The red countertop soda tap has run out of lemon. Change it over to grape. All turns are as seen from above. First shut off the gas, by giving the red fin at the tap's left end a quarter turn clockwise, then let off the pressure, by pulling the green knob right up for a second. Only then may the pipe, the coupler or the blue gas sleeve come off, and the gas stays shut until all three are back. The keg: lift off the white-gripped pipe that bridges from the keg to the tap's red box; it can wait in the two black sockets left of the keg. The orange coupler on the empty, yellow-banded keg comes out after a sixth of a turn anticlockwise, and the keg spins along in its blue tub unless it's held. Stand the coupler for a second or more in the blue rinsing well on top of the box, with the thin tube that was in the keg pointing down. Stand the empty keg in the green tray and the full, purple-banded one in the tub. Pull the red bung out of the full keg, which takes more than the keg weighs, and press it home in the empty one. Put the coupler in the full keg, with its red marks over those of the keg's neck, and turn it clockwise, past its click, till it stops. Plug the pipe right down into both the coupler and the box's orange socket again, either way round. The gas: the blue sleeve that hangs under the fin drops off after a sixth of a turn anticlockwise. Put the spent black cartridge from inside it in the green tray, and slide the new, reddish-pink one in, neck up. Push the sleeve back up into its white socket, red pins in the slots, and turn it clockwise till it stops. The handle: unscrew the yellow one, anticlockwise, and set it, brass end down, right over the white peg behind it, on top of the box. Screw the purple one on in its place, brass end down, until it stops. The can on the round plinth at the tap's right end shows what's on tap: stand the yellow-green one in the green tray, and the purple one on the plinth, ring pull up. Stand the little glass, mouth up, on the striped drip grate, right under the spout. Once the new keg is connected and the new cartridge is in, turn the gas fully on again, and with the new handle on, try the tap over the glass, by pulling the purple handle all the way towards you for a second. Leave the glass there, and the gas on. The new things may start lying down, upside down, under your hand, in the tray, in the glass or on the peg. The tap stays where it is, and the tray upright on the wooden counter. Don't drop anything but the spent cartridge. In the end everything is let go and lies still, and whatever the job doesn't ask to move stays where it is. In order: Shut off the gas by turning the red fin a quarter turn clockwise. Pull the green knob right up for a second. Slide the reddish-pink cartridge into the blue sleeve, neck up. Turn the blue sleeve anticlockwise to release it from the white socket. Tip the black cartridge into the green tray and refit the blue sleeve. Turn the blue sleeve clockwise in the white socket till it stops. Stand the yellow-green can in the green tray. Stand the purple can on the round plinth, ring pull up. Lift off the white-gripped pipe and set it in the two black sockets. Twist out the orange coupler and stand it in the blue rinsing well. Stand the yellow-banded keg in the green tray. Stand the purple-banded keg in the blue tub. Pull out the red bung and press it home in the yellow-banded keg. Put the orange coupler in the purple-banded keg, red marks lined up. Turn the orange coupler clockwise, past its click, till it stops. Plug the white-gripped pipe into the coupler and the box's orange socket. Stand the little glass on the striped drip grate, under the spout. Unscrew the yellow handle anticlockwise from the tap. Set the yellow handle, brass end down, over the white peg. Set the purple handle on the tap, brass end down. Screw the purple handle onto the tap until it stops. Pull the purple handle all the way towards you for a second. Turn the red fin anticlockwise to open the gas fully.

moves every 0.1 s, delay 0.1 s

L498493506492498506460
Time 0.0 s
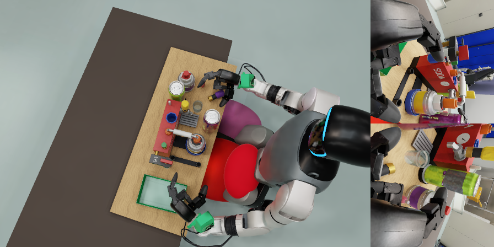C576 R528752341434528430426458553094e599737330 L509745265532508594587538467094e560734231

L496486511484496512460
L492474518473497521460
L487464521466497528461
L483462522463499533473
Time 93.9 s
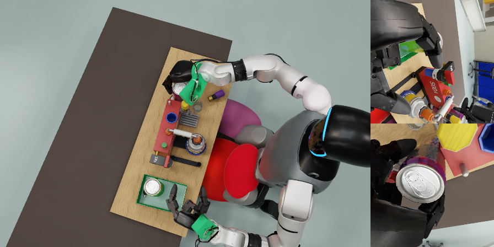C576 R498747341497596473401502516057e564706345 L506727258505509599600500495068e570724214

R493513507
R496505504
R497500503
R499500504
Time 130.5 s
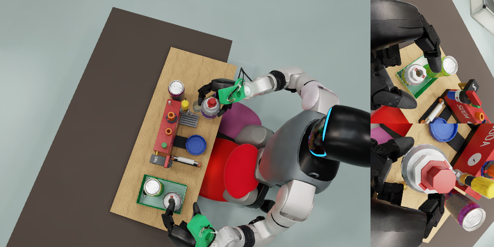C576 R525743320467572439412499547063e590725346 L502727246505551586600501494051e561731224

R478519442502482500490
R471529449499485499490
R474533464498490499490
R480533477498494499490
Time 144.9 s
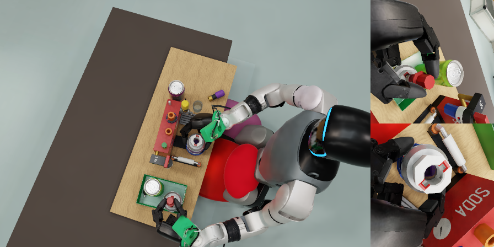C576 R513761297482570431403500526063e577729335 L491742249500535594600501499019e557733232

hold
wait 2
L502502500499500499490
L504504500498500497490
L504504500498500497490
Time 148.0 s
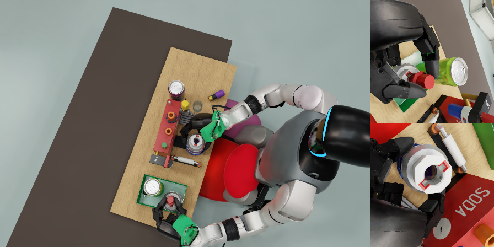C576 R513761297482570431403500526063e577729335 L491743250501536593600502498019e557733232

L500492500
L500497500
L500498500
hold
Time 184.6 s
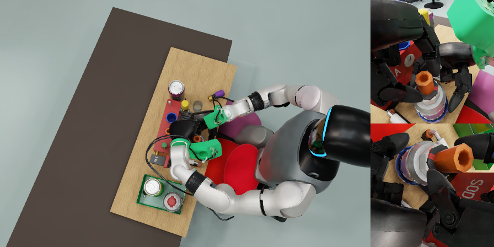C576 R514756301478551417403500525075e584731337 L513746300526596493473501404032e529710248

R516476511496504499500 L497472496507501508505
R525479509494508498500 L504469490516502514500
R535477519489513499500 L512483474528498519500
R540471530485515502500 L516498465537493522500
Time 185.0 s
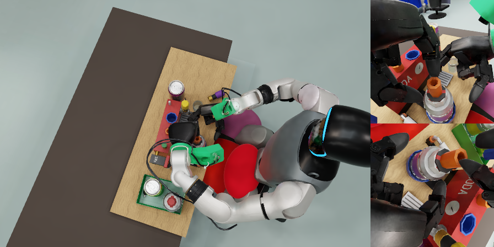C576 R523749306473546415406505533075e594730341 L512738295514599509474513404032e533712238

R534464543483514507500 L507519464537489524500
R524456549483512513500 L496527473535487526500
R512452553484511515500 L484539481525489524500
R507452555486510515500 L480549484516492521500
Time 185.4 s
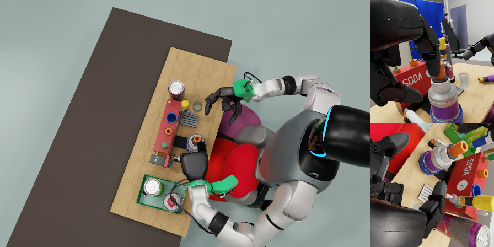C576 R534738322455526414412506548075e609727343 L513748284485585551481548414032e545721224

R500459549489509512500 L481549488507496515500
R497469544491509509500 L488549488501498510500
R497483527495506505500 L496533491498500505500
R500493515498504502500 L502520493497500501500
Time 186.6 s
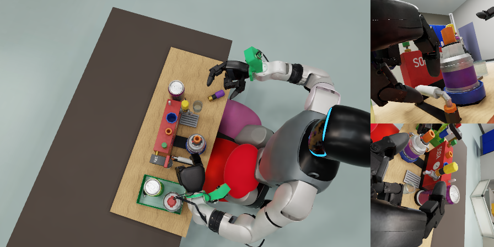C576 R533726338444509418417501556075e613724345 L507763281471578556477551417032e546725228

hold
hold
hold
L498505503500500501490
L496510507499500501490
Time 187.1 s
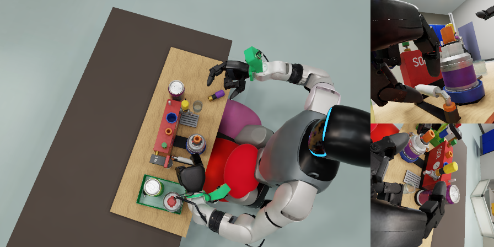C576 R533726338444509418417501556075e613724345 L507763281471578556477551417032e546725229

L495514509499500500494
L496516509
L498512504
L499507501
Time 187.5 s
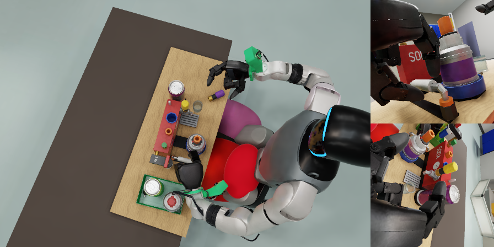C576 R533726338444509418417501556075e613724345 L506768284470578555478550417028e544726233

hold
hold
L501499502
L501499502
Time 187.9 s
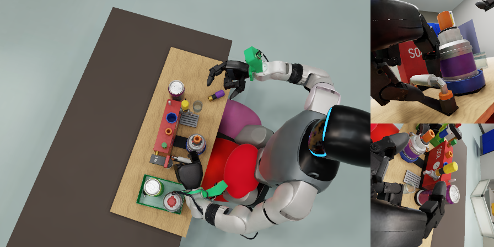C576 R533726338444509418417501556075e613724345 L506768284470578555478550416028e543726234

L500499502
hold
hold
hold
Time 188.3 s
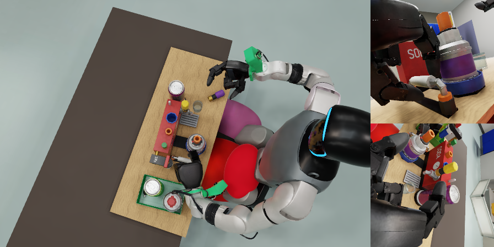C576 R533726338444509418417501556075e613724345 L506768284470578555477550417028e543726234

hold
L500499501500500500473
L500498501500500500473
L500498501500500500484
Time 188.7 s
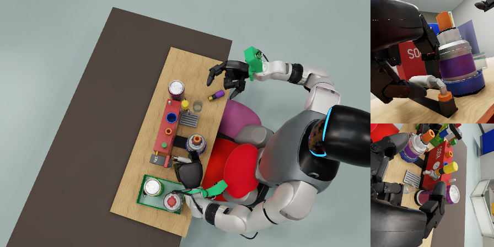C576 R533726338444509418417501556075e613724345 L506768285470578555477550416015e543726234

L499498500500499500489
L499499499501499500489
L499498499501499500489
L499487499
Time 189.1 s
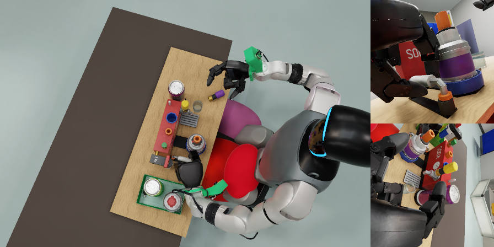C576 R533726338444509418417501556075e613724345 L506768285470579554476549416015e544726233

L500476500
L505463505
L510455508501501501490
L512443514502503502490
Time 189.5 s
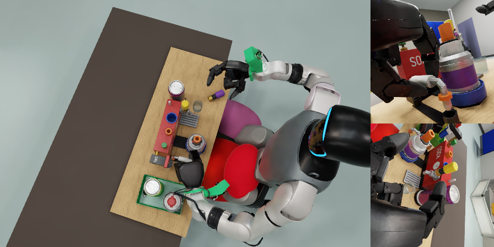C576 R533726338444509418417501556075e613724345 L508757285471580552477547415015e546725227

L510435517502503503490
L504433522503502502490
L498434524503502501490
L487444530503500500490
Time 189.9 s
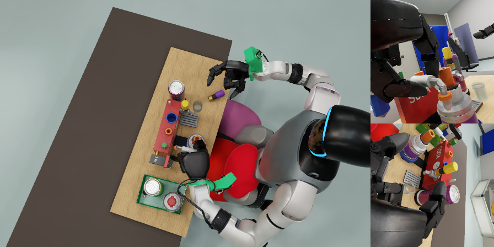C576 R533726338444509418417501556075e613724345 L509738292471579554473547416015e545723226

L480454535503497498490
L483485528502496497490
L488511518500496496490
L493516507499497498490
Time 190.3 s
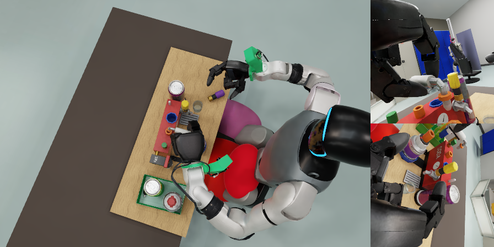C576 R533726338444509418417501556075e613724345 L504730302471578555477550417015e539721233

L495507503
L497499501
L498498501
L498498501
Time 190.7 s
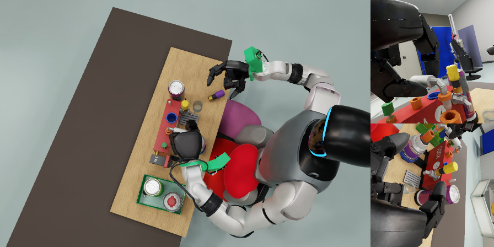C576 R533726338444509418417501556075e613724345 L504731303471579555477550416015e539721234

L498498501
L498498500
L499498500
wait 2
L500502499501500499490
L500504498
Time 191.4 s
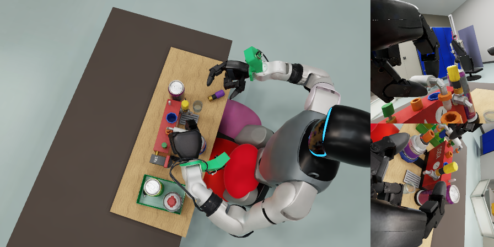C576 R533726338444509418417501556075e613724345 L503731303471578555477550417015e539721234

L500507498
L501510498
L501509499
L502510500
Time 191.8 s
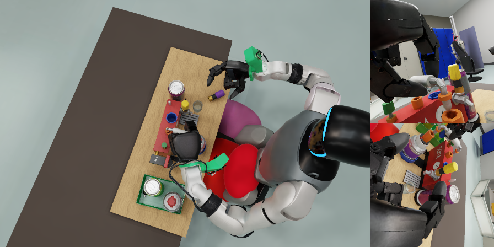C576 R533726338444509418417501556075e613724345 L503733302470577556478551417015e539722234

L502511500
L502509499
L502510499
L502511499
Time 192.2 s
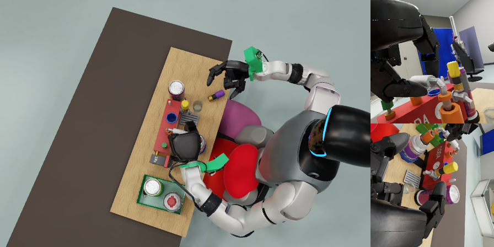C576 R533726338444509418417501556075e613724345 L503734303470577556477552417015e539722234

L502510499
L501509498
L501508498
L501507498
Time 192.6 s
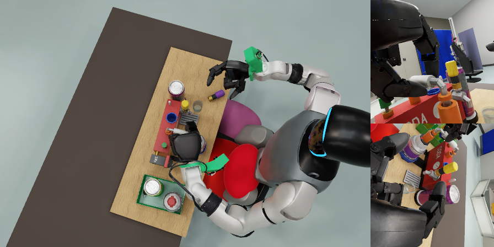C576 R533726338444509418417501556075e613724345 L503735303471576557476552418015e539722234

L501507498
L501507498
L500505499
hold
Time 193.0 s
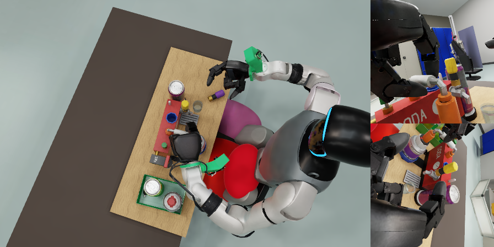C576 R533726338444509418417501556075e613724345 L504737303471578556477551417015e540723234

hold
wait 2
L500500499500500500515
L500500499500500500515
L500500499500500500511
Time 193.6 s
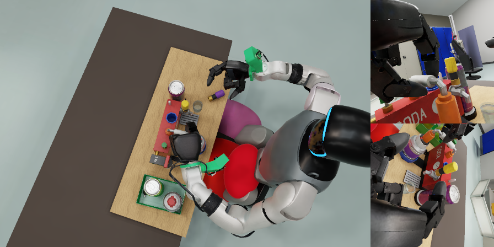C576 R533726338444509418417501556075e613724345 L503737302471578555478551417017e540723234

L500500500500500500507
L500499501500500500506
L500499501500500500505
L500499501500500500505
L500487502501500500505
L499474503501500500505
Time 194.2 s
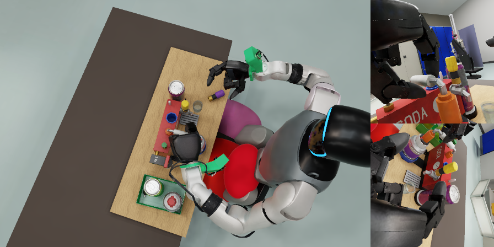C576 R533726338444509418417501556075e613724345 L503736302471579554478549416019e538721235

L491469508502501500505
L483472513503501500505
L487485510
L495497504
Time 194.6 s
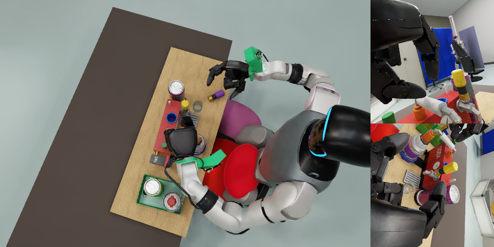C576 R533726338444509418417501556075e613724345 L498728305470578555478550417019e536719237

hold
L501498502
L502496502
L502496502
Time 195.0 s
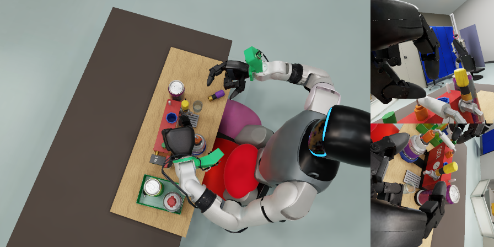C576 R533726338444509418417501556075e613724345 L498729305471579555478550416019e535718238

L502497502
L501497502
L501498501
hold
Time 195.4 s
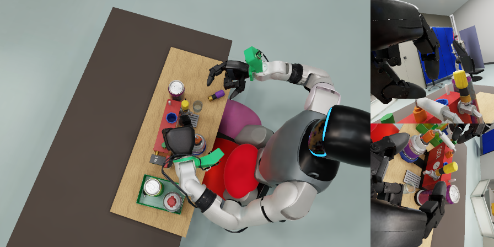C576 R533726338444509418417501556075e613724345 L499728306471578556478551417019e535718238

hold
hold
hold
R496512506506497497473
